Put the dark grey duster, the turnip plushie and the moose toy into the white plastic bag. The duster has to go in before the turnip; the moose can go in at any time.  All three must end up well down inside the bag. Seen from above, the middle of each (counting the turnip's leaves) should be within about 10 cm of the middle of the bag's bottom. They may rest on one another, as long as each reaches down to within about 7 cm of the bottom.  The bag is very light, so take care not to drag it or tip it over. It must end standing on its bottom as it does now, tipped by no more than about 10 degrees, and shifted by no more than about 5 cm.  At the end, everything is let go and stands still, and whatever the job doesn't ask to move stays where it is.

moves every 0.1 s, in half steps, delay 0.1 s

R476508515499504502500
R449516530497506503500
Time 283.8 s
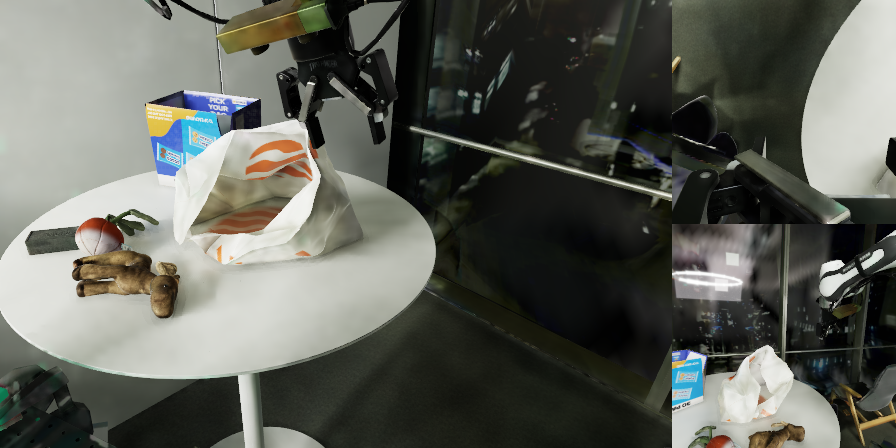C527 R503550387529596500418525551088e410473293

R447518531497508503500
R433522538497510503500
R427522540498512505500
R419524543498514505500
R435518532498512505500
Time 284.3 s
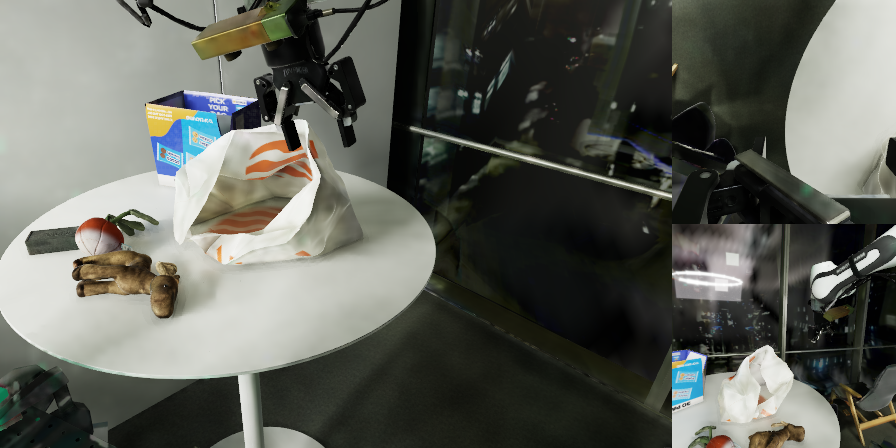C527 R491554394528596498419525554088e410472295

R434520534498512505500
R430520534498514505500
R420522541498516505500
R433518536498512505500
R433518538498512505500
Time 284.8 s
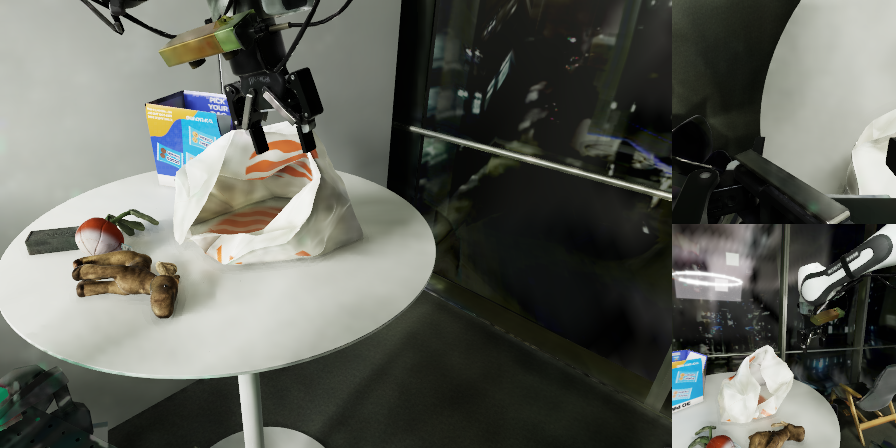C527 R478559401526596495422524558088e410472298

R432516539498514505500
R423518544498516505500
R437512537498514504500
R434514540498512504500
R429514540498514504500
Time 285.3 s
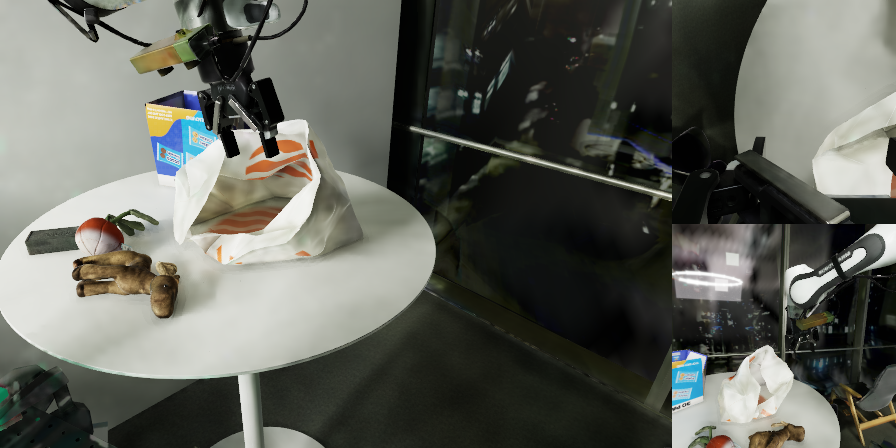C527 R466563407525597493426523563088e410472302

R420518545498516505500
R433514536498512505500
R433514538498512505500
R430514539498514504500
R419516543498516504500
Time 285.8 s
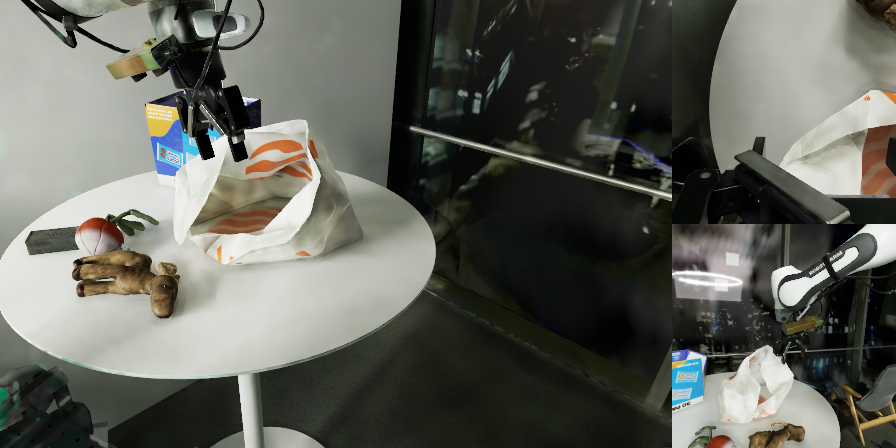C527 R453566414523597492429522567088e411472307

R431514537498512504500
R429514536498512504500
R428516538498514504500
R418518542498516504500
R432514535498512504500
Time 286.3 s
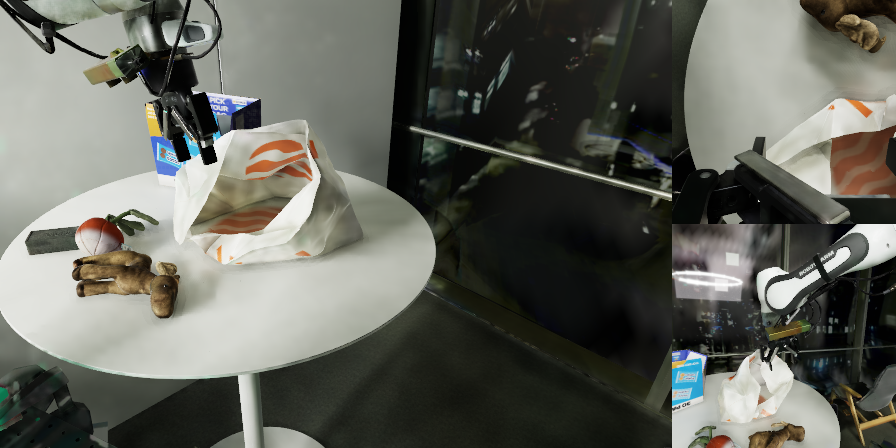C527 R440570420522597491433522571088e412473312

R429516536498512504500
R427516535498514504500
R417518539501514503500
R431514532499512502500
R428514533501512503500
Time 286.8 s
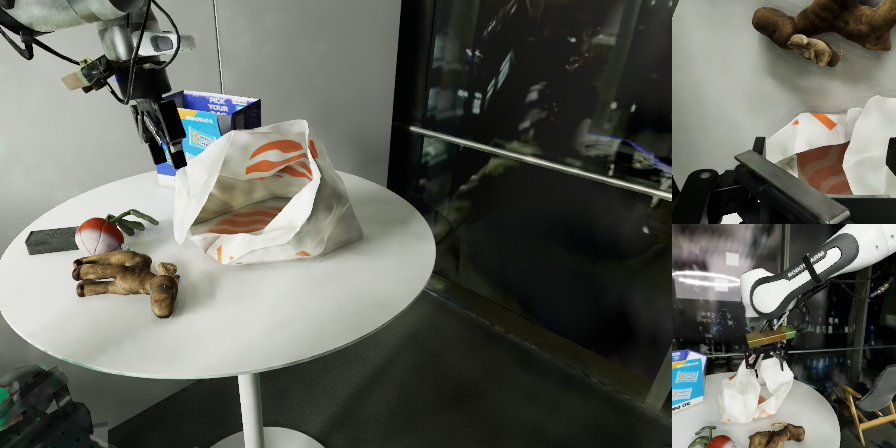C527 R426574426521597491437520575088e412474318

R427516535502512501500
R421518539503514499500
R434516534503512499500
R433518536503512499500
R432518539503512497500
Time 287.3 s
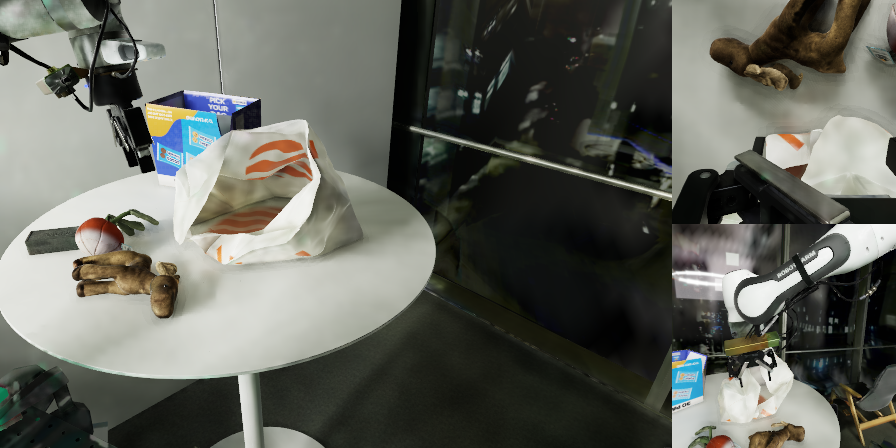C527 R413578431519598491442519579088e413475323

R424522542506512496500
R437518537504510495500
R434520538506510496500
R431522541508512497500
R420524545509514495500
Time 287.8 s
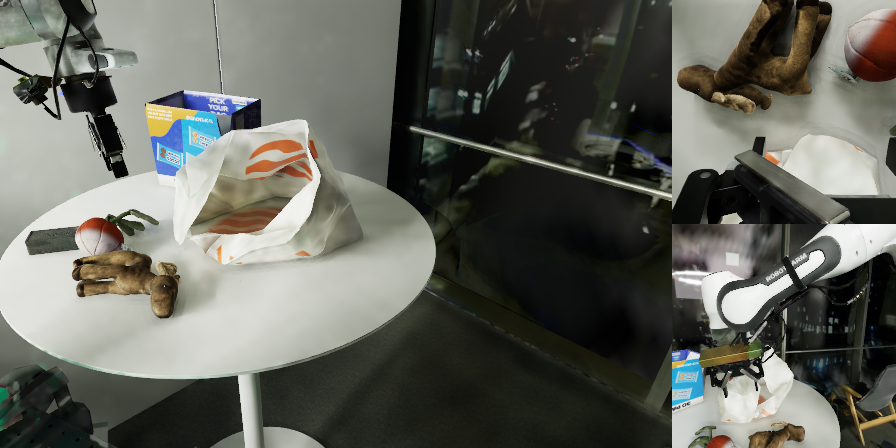C527 R400582435520598492447518583088e412478330

R434520538508512497500
R430522539511512496500
R429524540511512496500
R419528543513514495500
R433522536511512496500
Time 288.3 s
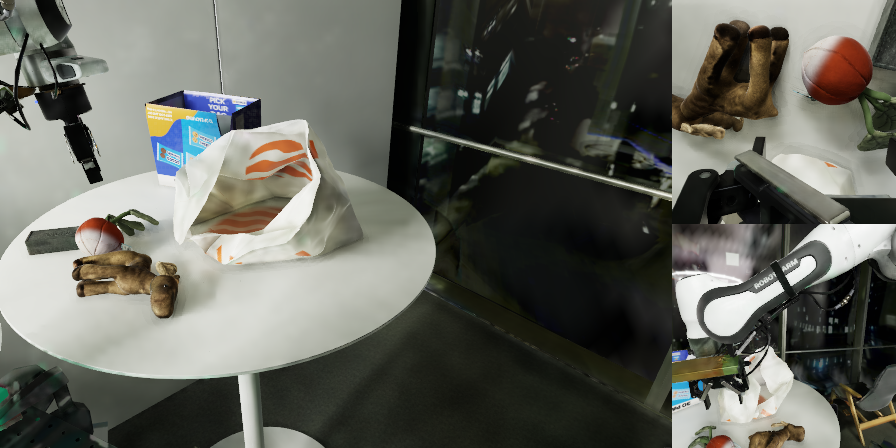C527 R386586440522597496453514587088e411481337

R429526536511512496500
R428528538513514495500
R418534540516514494500
R432528533513512495500
R431534532513512495500
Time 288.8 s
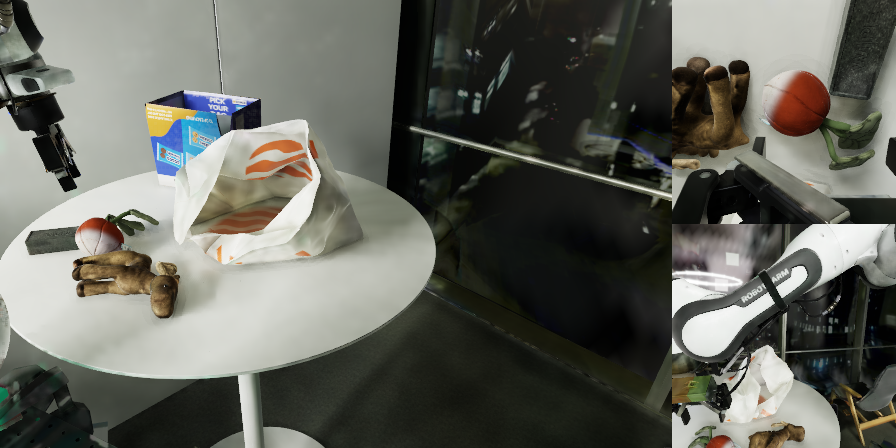C527 R372592443525597501460510591088e408485343

R432540535513514495500
R426546537516514494500
R439540534513512495500
R447546531511510494500
R458548529511510496500
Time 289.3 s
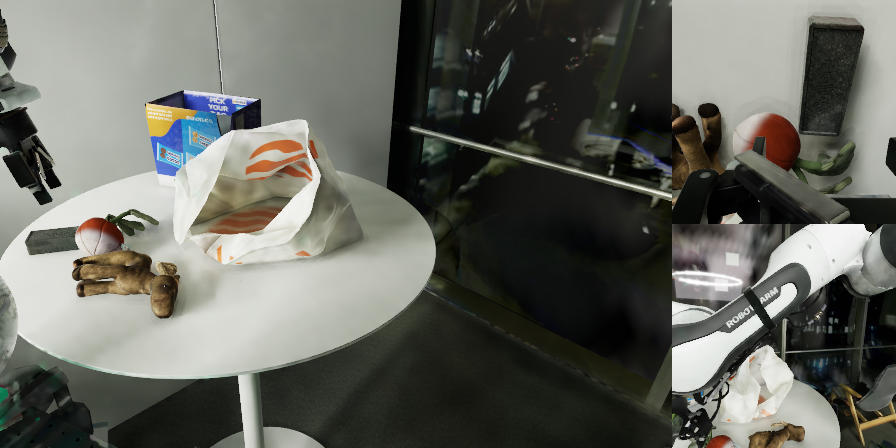C527 R360599446529596505466505594088e404490350

R465548528511510496500
R470546528510508498500
R475536526508506497500
R483530523507506499500
R488524521505504498500
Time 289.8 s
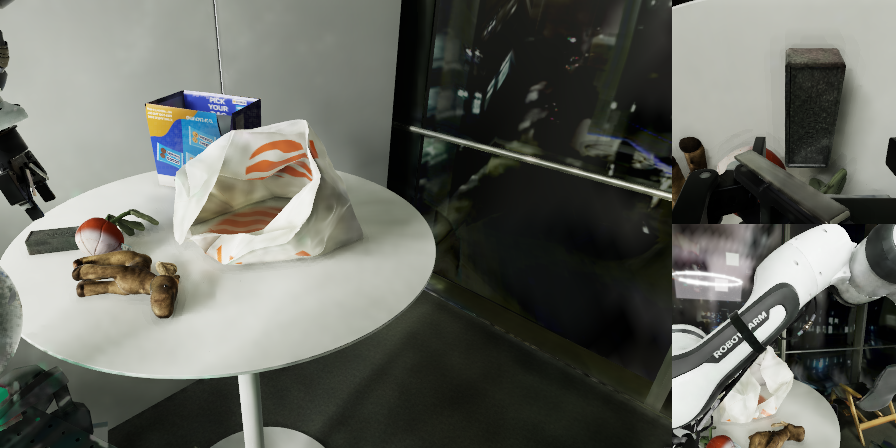C527 R355608448531595507470503595088e400494355

R494520519505502498500
R494520517505502498500
R494520517505502498500
R495520515
R495518515
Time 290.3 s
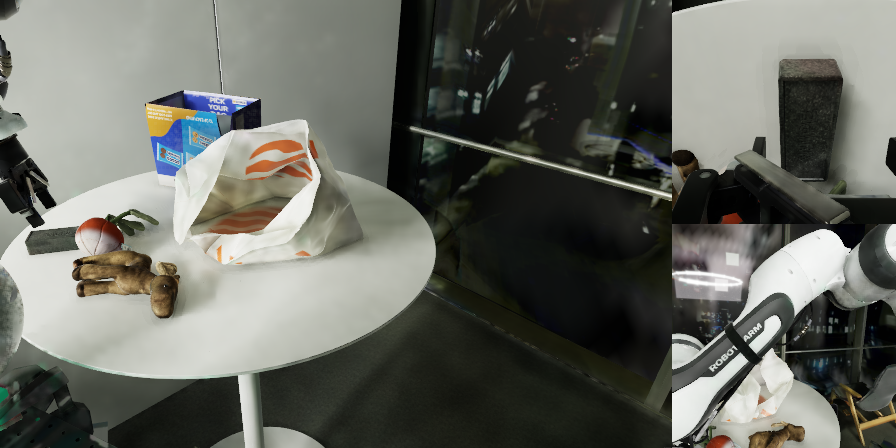C527 R355611448532594508470502595088e399496357

R495512515
R495506515
R495502515
R496500514
R498500514
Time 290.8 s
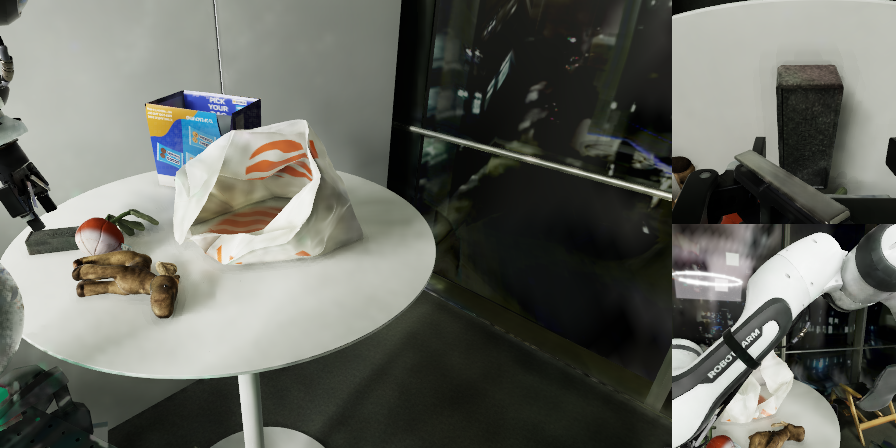C527 R354613449532594508471502596088e399497358

R497500512
R499500508
R498500504
hold
hold
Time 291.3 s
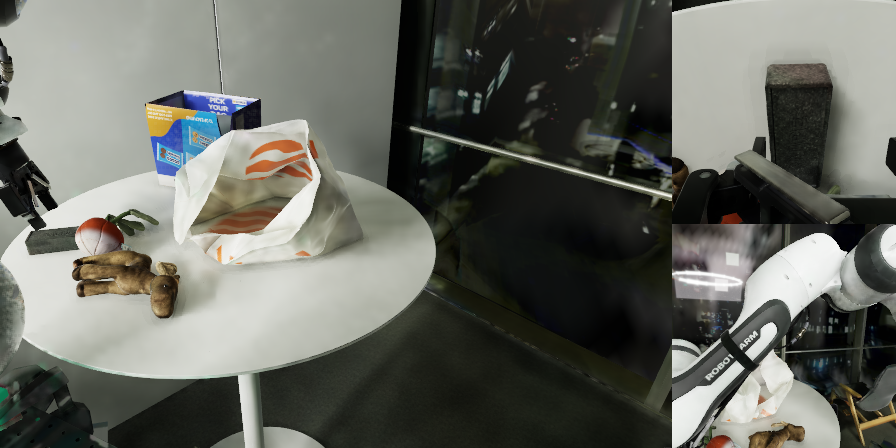C527 R354613450532594509471501596088e398498358

hold
R499504487500498500500
R501506474500496500500
R500518467500494500500
R504526462500494500500
R506532468
R509534475
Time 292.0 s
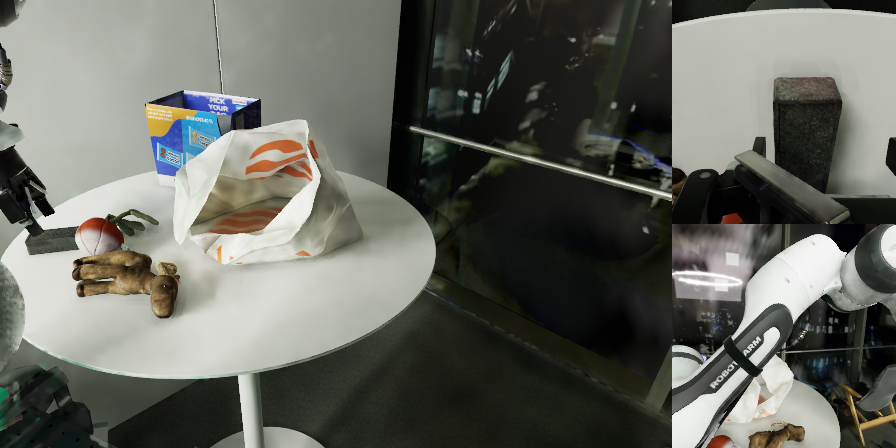C527 R353617448532594510468500595088e398498358

R510532483
R510530487
R507524490
R506518492
R504510491
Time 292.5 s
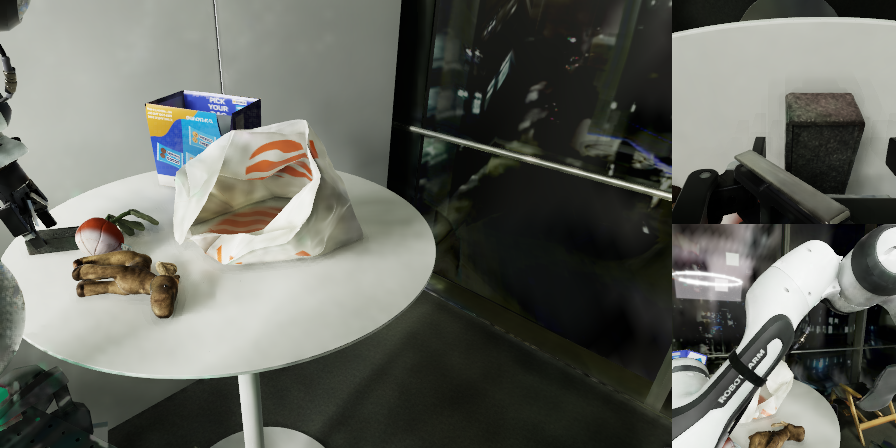C527 R354622447532594510468500595088e398499359

R504504491
R504500491
R504500491
R504500491500498500460
R504500491500498500460
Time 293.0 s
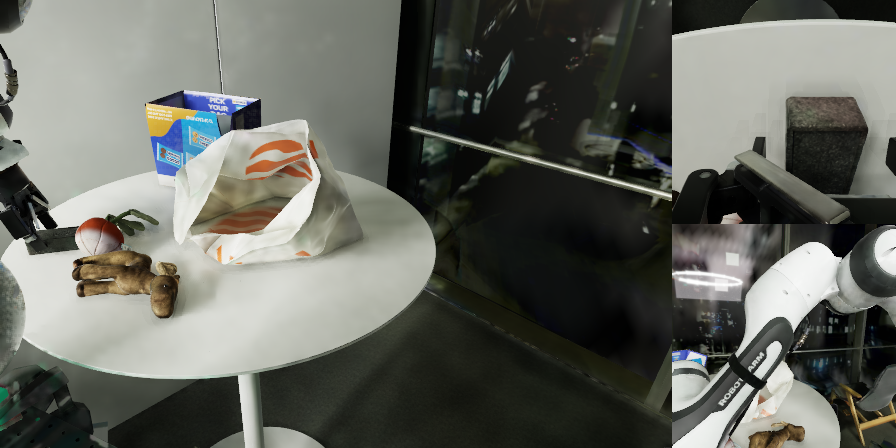C527 R354623446532594510468500595084e398499359

R503498493500500500460
R504494495500500500460
R503492497500500500460
R503492497502500501460
R503494497500500500460
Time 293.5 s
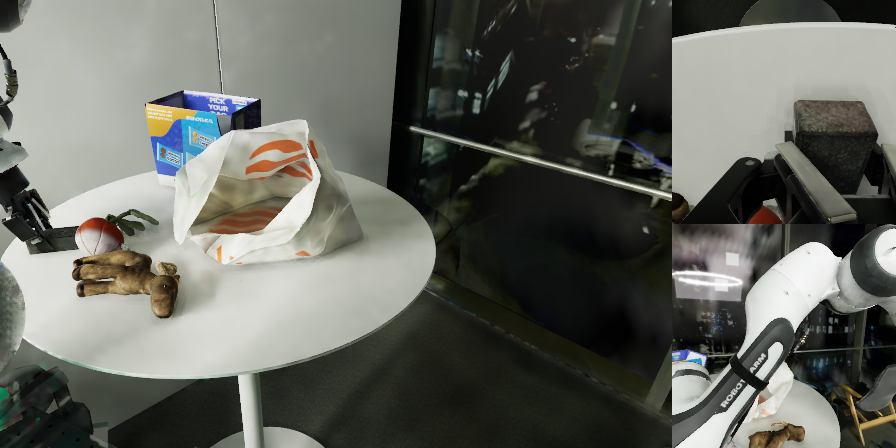C527 R354623446531594510468500595047e398499359

R503496497500500500460
R503498499500500500460
R500500500500500500460
hold
hold
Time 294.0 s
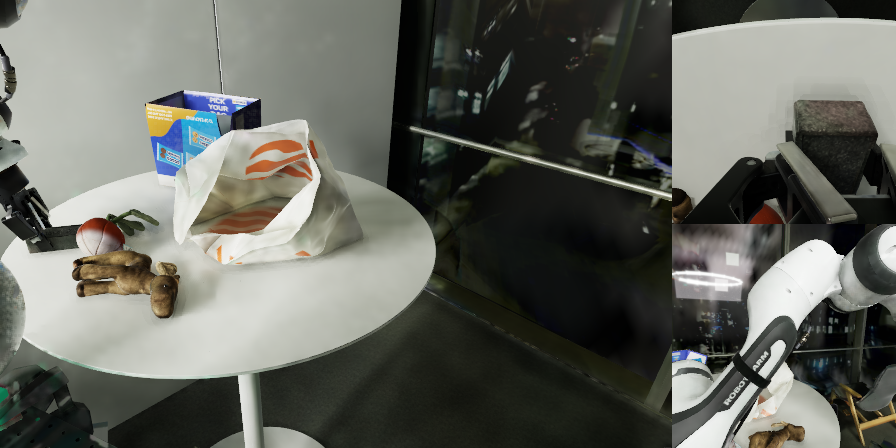C527 R354622446532594511467500595047e399497357

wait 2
R499476502499498502490
R497448503500494504490
R500422504500484509490
R503406503499474513490
R513406501496464518490
R521414498495456520490
R530430496495450520490
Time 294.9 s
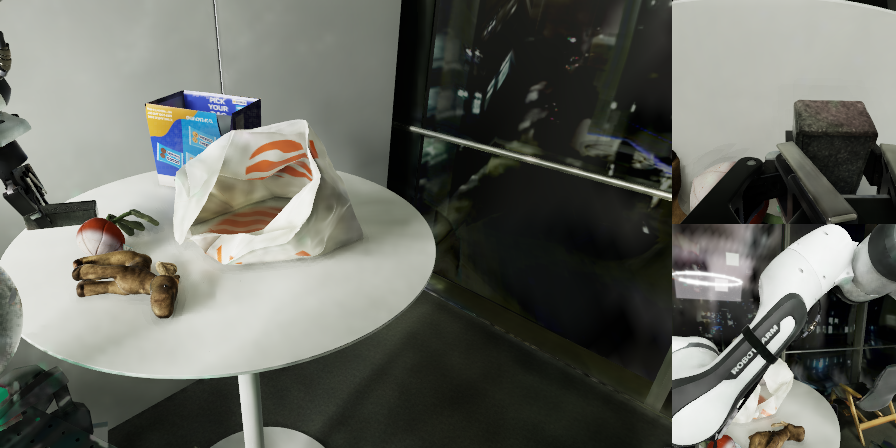C527 R355607449523596517455495589047e402491351

R534440493496448518490
R536452488497452516490
R533460484497456512490
R521472483497468507490
R509484484498480505490
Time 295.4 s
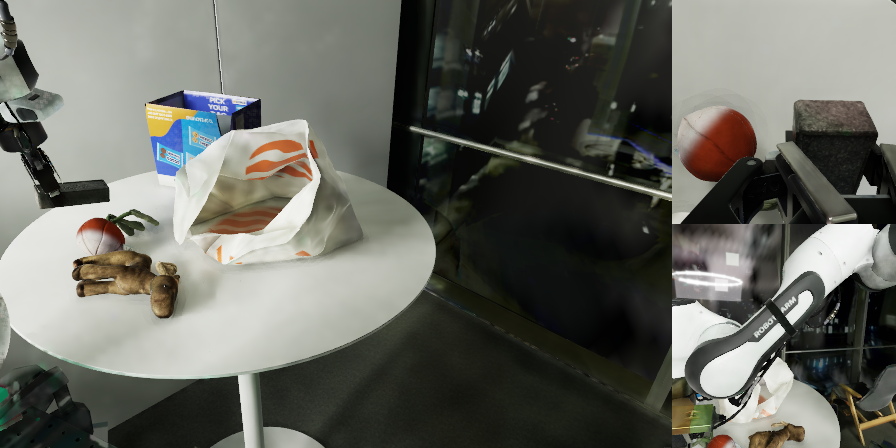C527 R362599450510597520433491574047e409485344

R497490488498488504490
R492496490497492503490
R490496493497494503490
R491496496497496503490
R495494498
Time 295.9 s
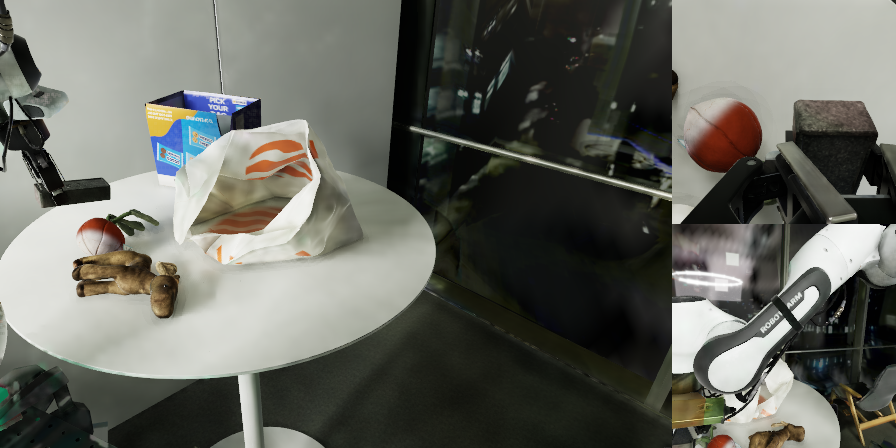C527 R362598448508598520430491571047e409483341

R498496499
hold
hold
hold
hold
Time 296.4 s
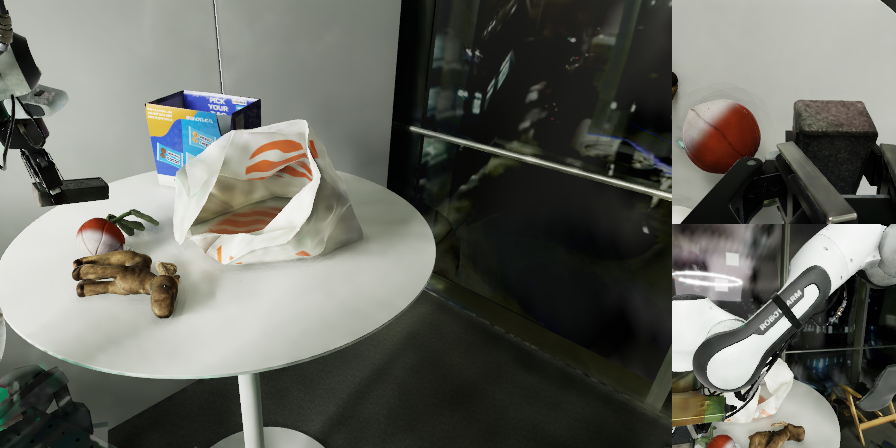C527 R362598448507598520430490570047e410483340

R526492490501490498490
R554484478503480497490
R564480474503478497490
R577476467507476494490
R580472459510472492490
R582470454513470491490
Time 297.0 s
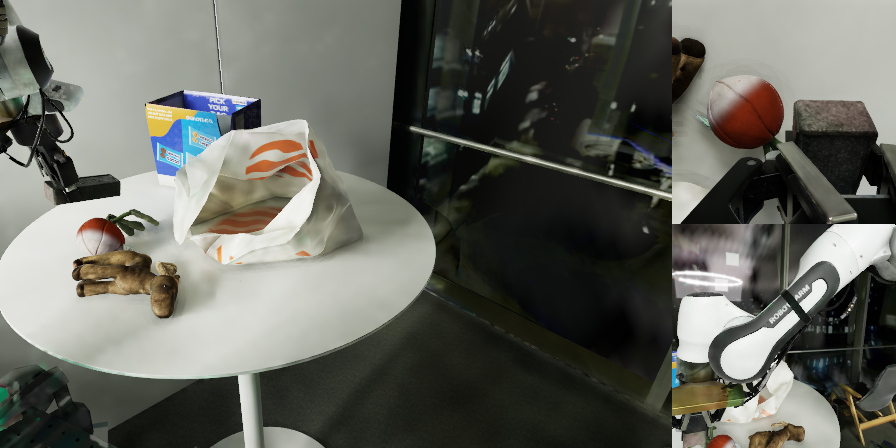C527 R372595445506598521421492560047e411479334

R565476459510476492490
R567474458511476490490
R570472457514476489490
R581470457517474488490
R568474465514480489490
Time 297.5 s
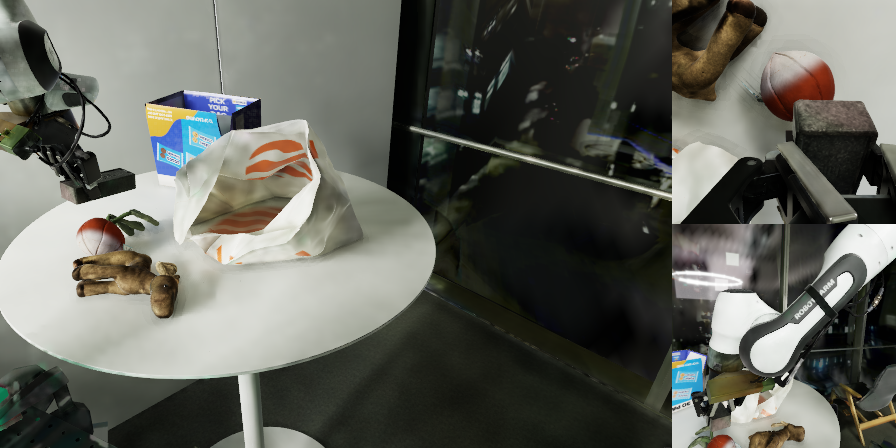C527 R385591438507596527412494546047e409475321

R574472463515480487490
R575472461516478485490
R582470458516476485490
R568476467515480487490
R568476465515482487490
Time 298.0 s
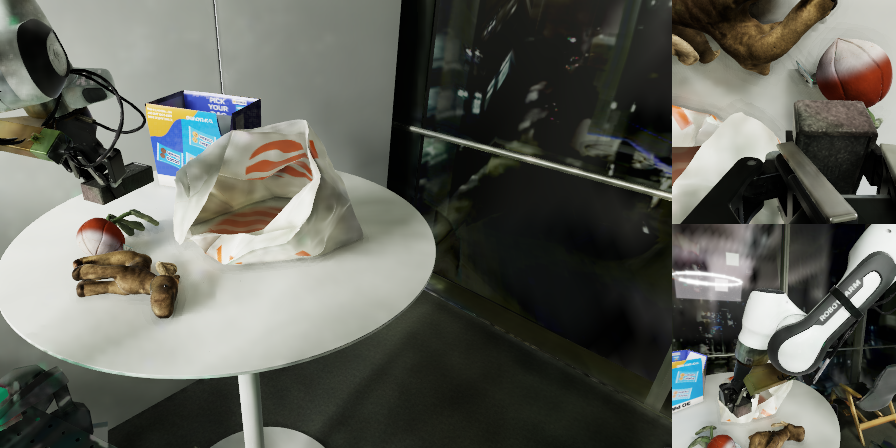C527 R399587432511593535406499534047e406473308

R569476463514480484490
R579476461515480482490
R562480469513484486490
R564480470511484485490
R570482470510482483490
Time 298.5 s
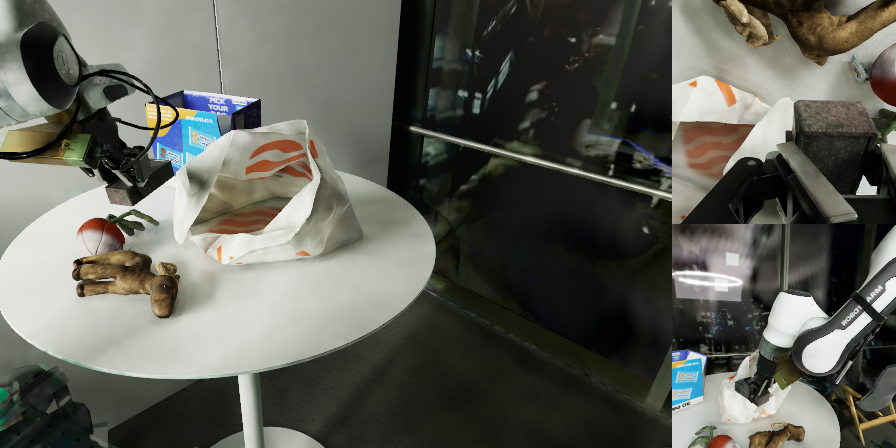C527 R412584426516590541403506525047e404473298

R582482469512480479490
R566486475510484483490
R571488475511484481490
R575490475509484480490
R584490474508484477490
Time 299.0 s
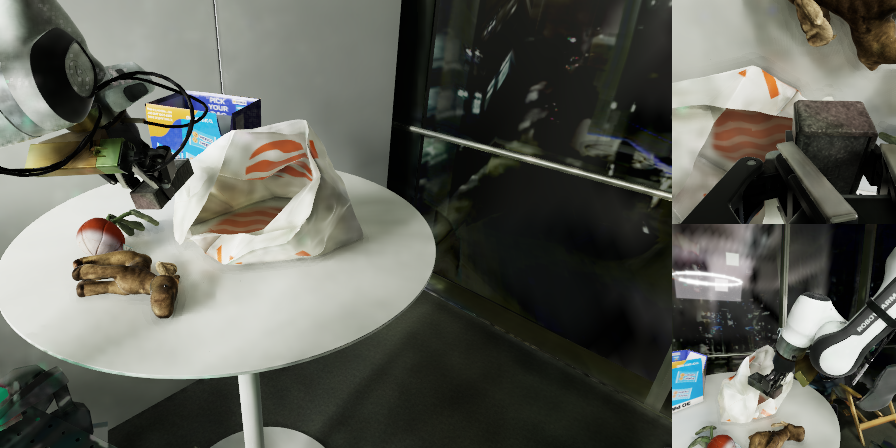C527 R426583421521586546403515516047e403473292

R590492475507482475490
R591492478507480475490
R585494481506480476490
R587498487503476475490
R589502492502474472490
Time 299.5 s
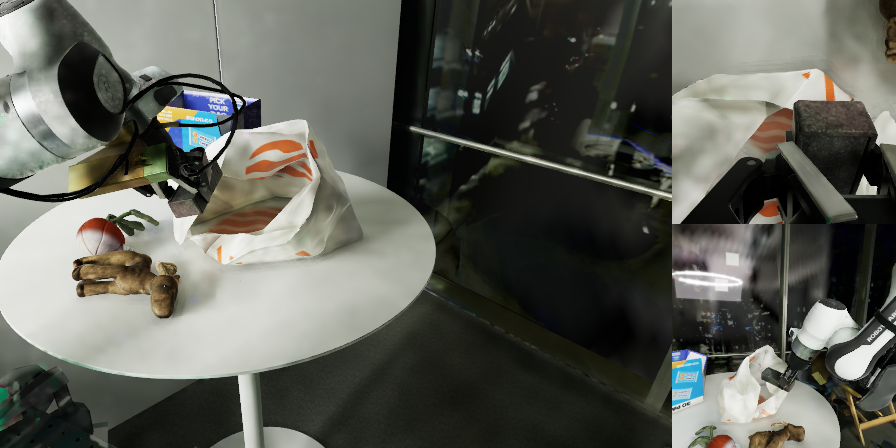C527 R443583416529582549405530507047e401474291

R580502499501474474490
R574510511496468474490
R567518526490462474490
R555522544485456476490
R547524561482454477490
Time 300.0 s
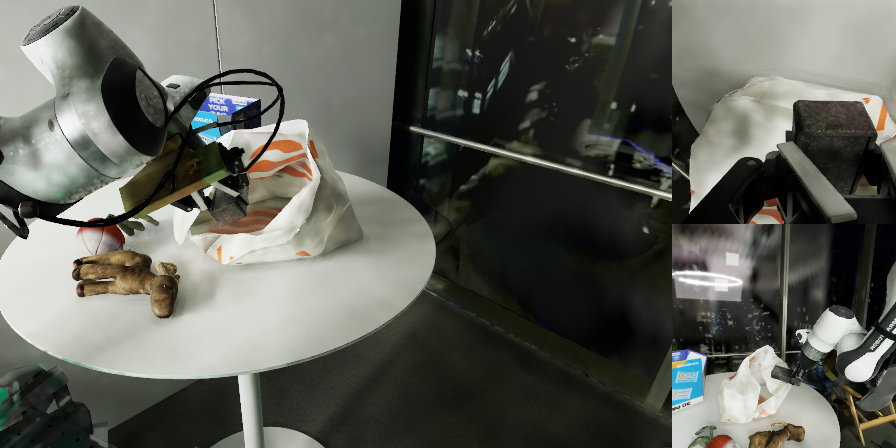C527 R459584413536578551413547489047e401473298

R533524578479452478490
R524526588479452479490
R514528596478450481490
R508530598478452481490
R500532603479452484490
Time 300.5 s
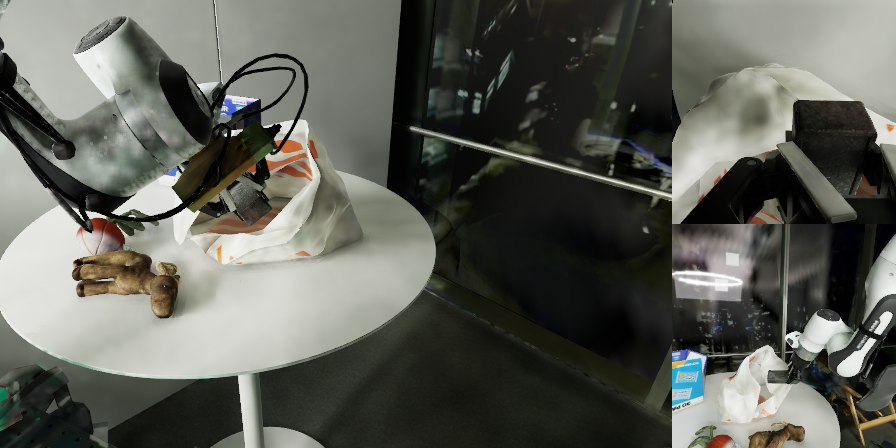C527 R464588424534581548428556458047e410473310

R492536606482454487490
R481540610486456496490
R469546611492458503490
R471542594497468507490
R462548593497468512490
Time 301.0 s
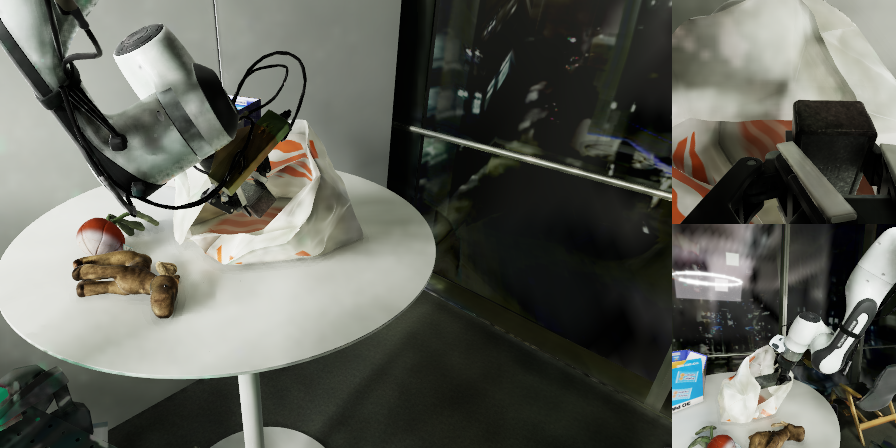C527 R462593438526583549444554437047e423476321

R458550593496466514490
R462540579497470512490
R470544572491468509490
R480546563488468508490
R487538553489474506490
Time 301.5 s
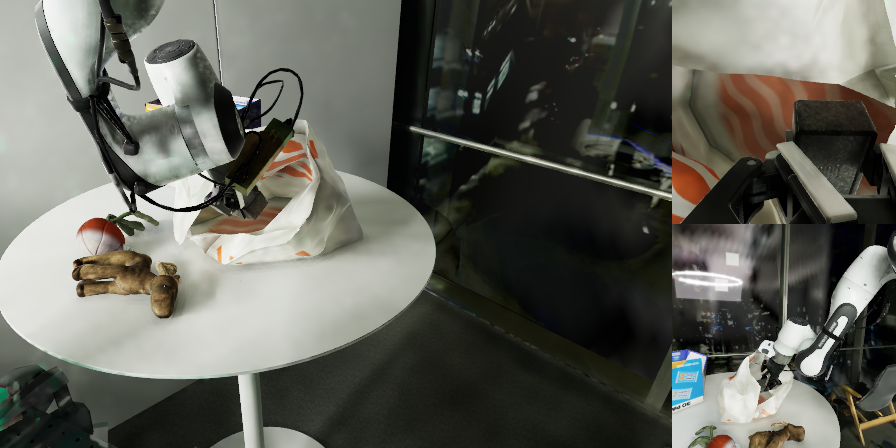C527 R456601449514587547455548424047e434480329

R493540545487474505490
R497540536483474503490
R499532530486480502490e546532530
R499528526487482501490e538528528
R499526522487484501490
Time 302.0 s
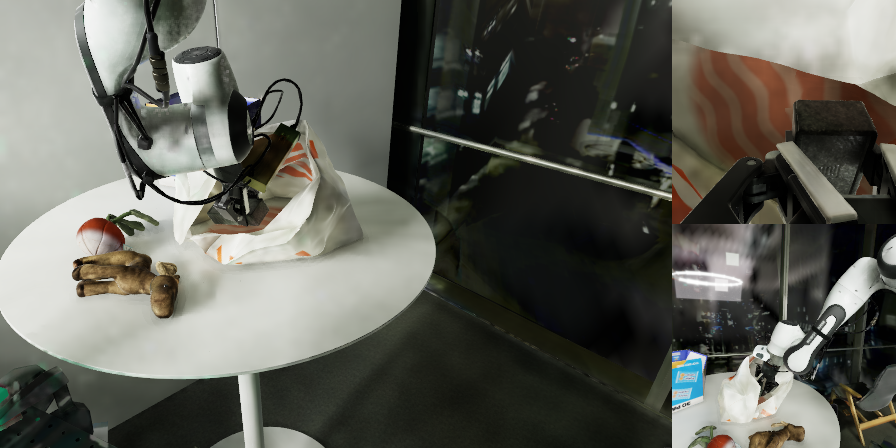C527 R456606452508592539467539414047e442484333

R496526518487486499490
R496524518489488500490
R499524517489488500490
R500526515490488498490
R498522514490490498490
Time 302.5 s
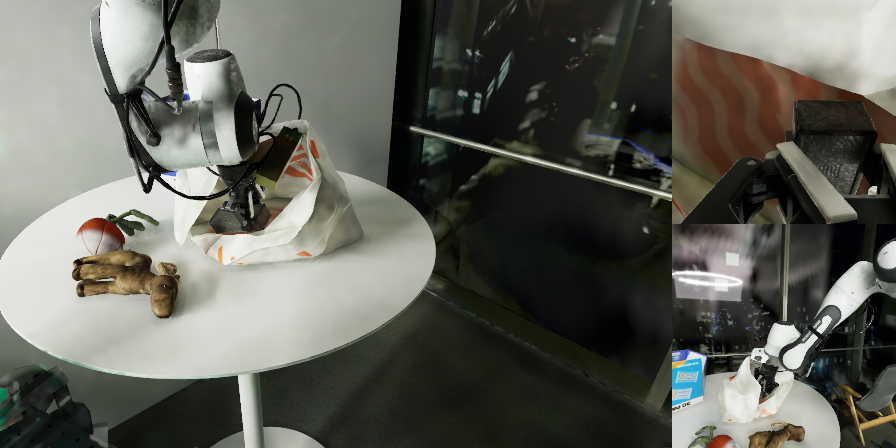C527 R457610451507594532474533409047e445486334

R497518516494492499490
R496512518
R496510518
R496508518
R494508517
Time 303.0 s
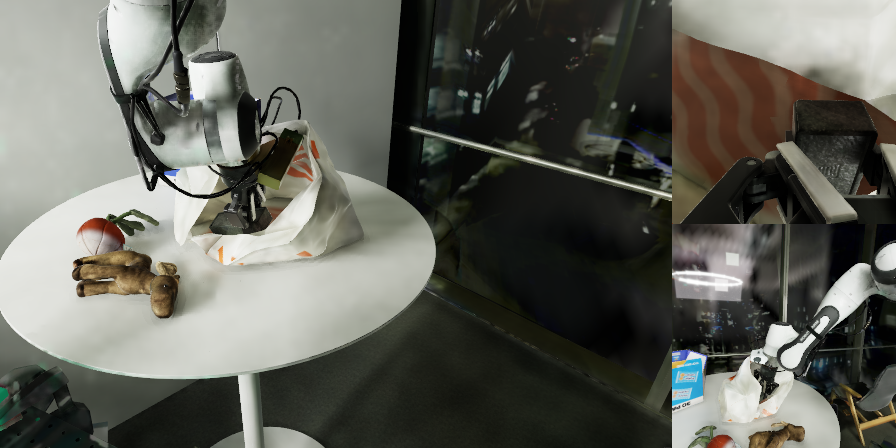C527 R457611452506595530477530408047e446488336

R495508515
R500506511
R504504506
R505502502
R504500500
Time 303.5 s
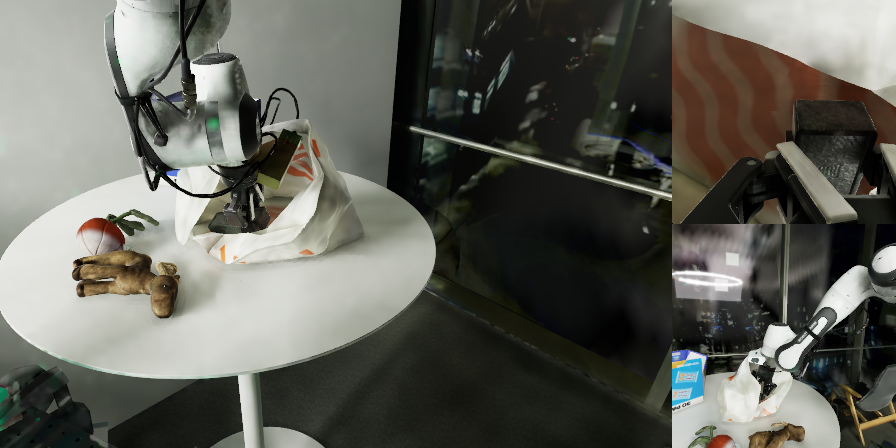C527 R456612454505595530478530407047e447489337

hold
hold
hold
hold
hold
R502498496
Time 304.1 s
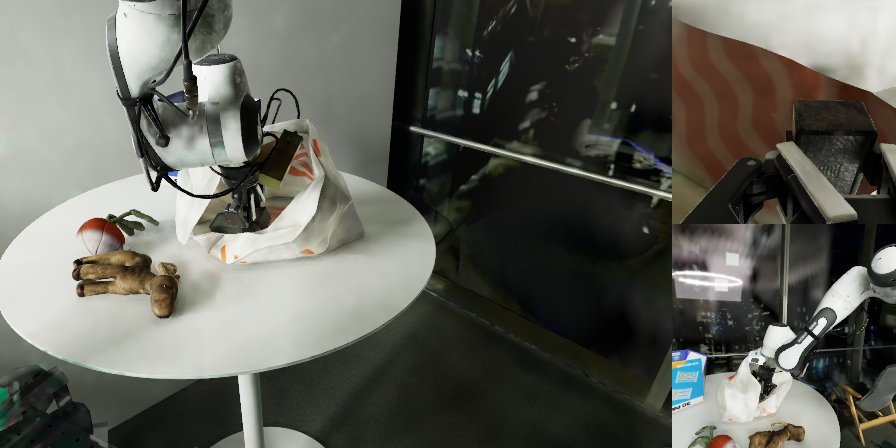C527 R456612454505595530478530407047e448489337

R502498496
R502498496
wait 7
R497500497
R497500497
hold
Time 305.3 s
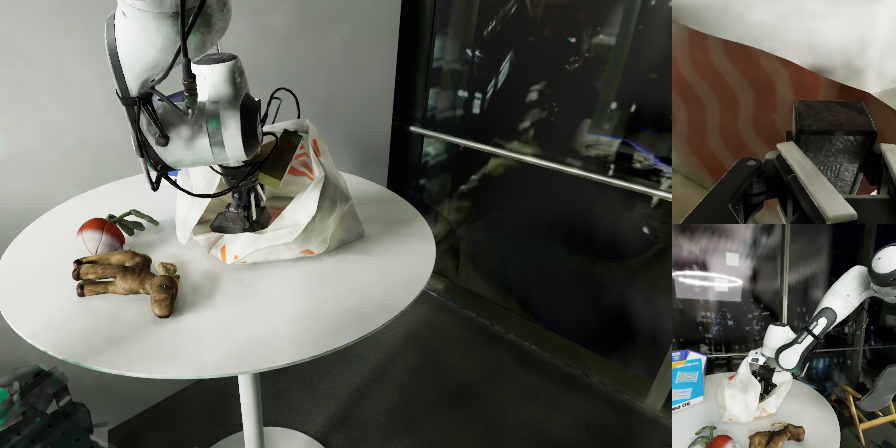C527 R457612454506595530478530407047e447489337

hold
hold
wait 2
R499500502500500500515
R499500502500500500515
R499500502500500500515
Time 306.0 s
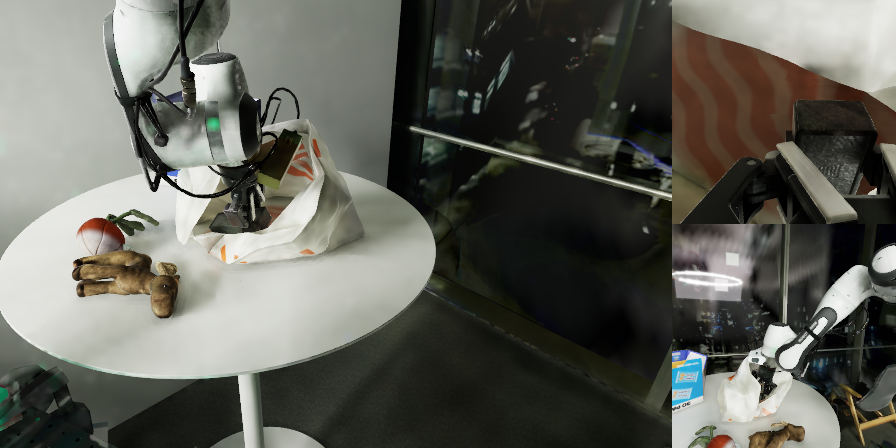C527 R456612453506595530478530407053e447489337

R499500502500500500509
hold
hold
hold
hold
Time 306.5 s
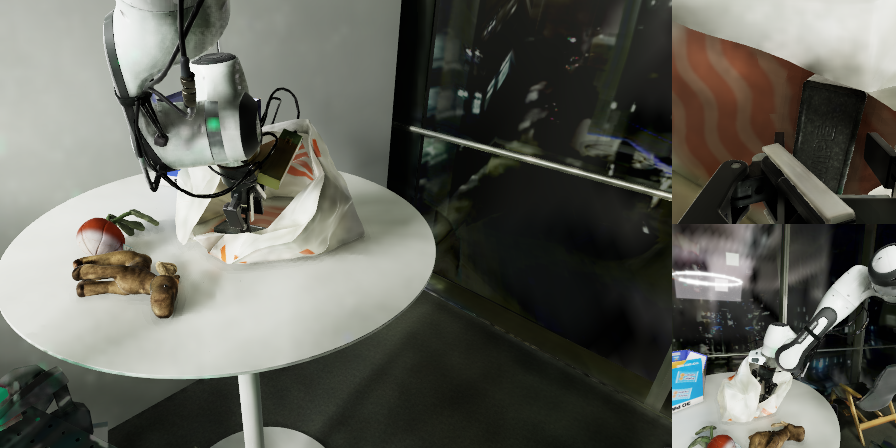C527 R456612453506595530478530407062e446488336

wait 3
R504478495503506499500
R506456487503510499500
R512432479505518498500
R514418469507526499500
R518408455508538497526
R518404445509546495526
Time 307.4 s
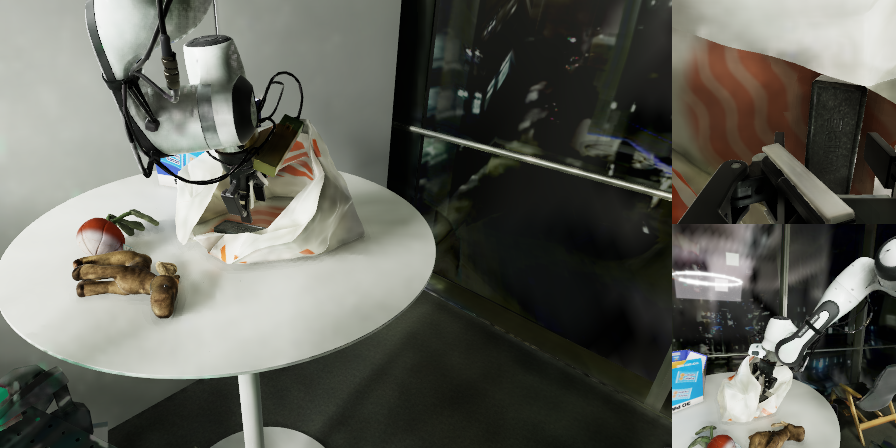C527 R458601453510594533467534412065e440484332

R511408437509550495522
R504412432509554495514
R489426427506556496505
R477438424506556496500
R457454421504556500500
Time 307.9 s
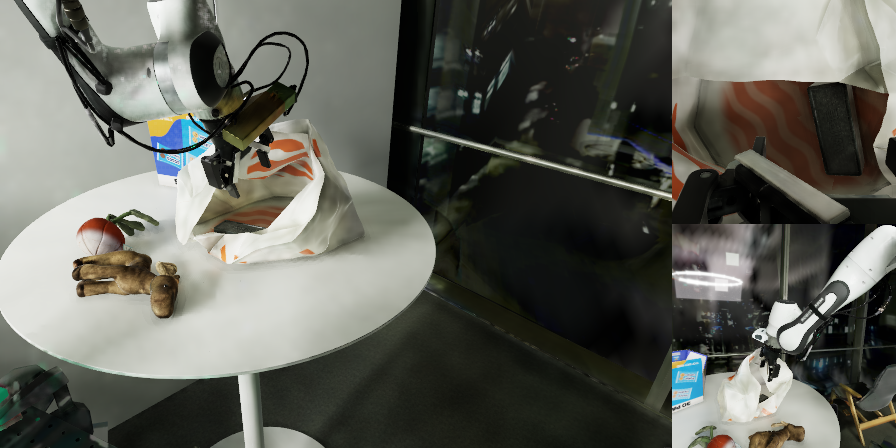C527 R458585446522591534442540429087e421476322

R441466423504556502500
R451482438501540503500
R442490449505536504500
R432498456507536508500
R429504463508534510500
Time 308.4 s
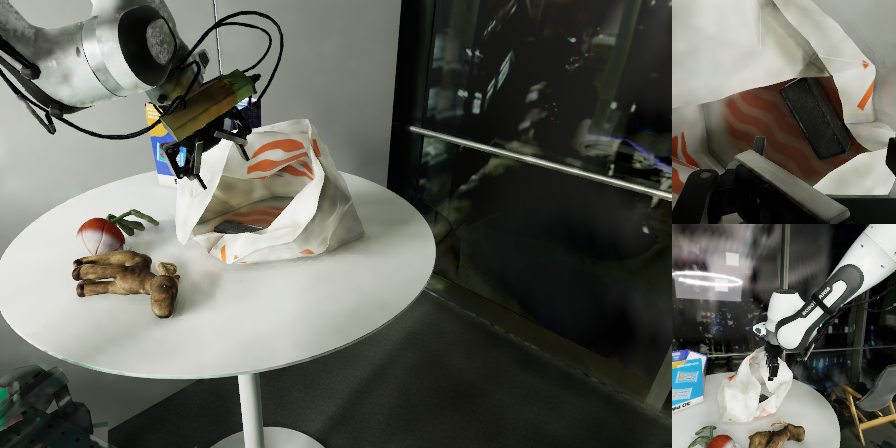C527 R447580437529591531424541450087e403474314

R419508470508530510500
R413510474510530511500
R409512479511530514500
R433510483508522510500
R432512489508520510500
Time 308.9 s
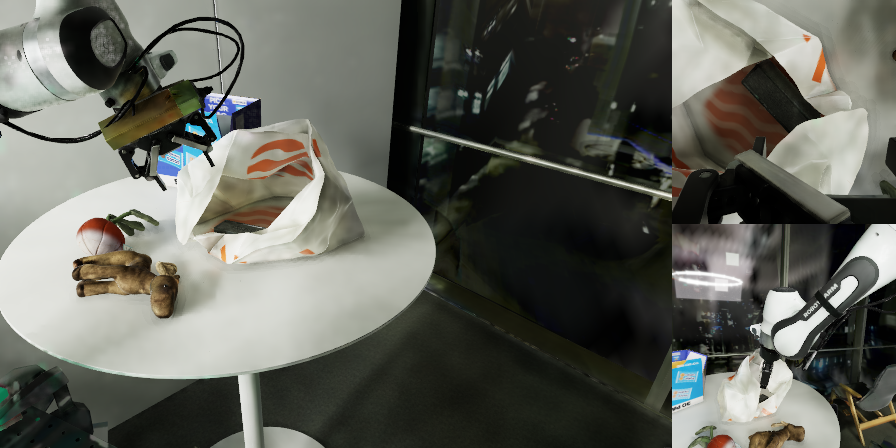C527 R431581434528590533413538468087e393475309

R428516494510520511500
R413520498511522514500
R428518498510516511500
R426520499509516513500e485504493
R422520502511516514500e488504497
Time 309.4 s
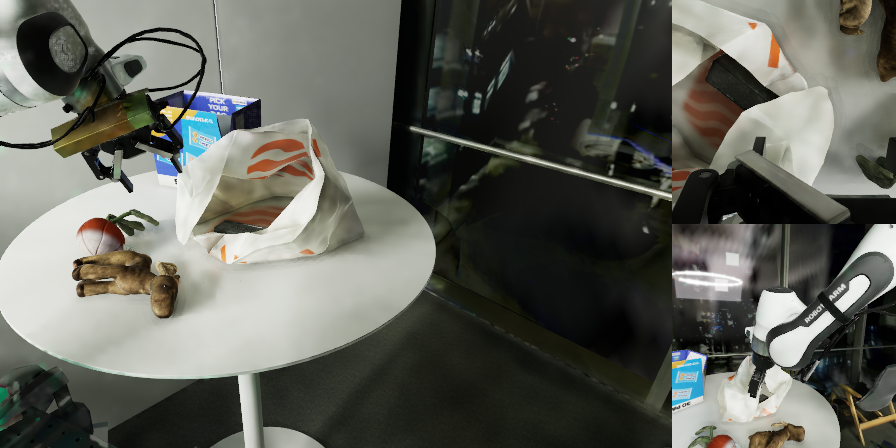C527 R418583433526590535408534481087e388476306

R410524505510518516500
R425522506509512515500
R421522504510514516500
R419520505515514516500
R408524505519518517500
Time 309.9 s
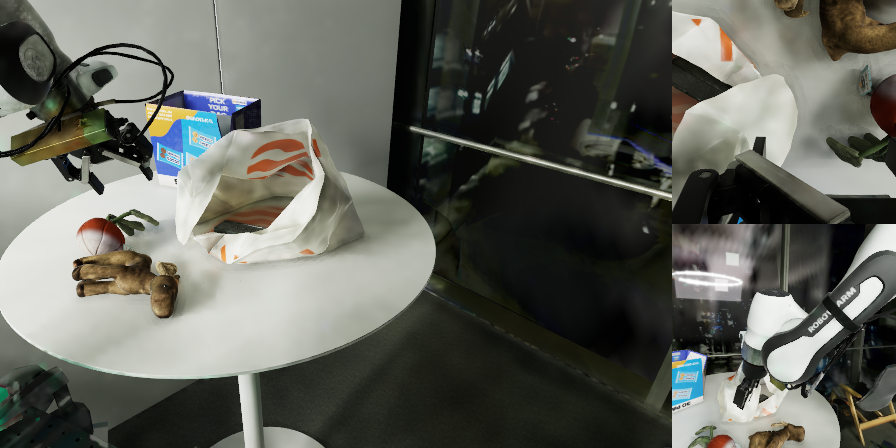C527 R403586433522590538404527492087e386477305

R428520500514514513500
R429516497521516512500
R428512498530520511500
R440512497527516508500
R447520496530518502500
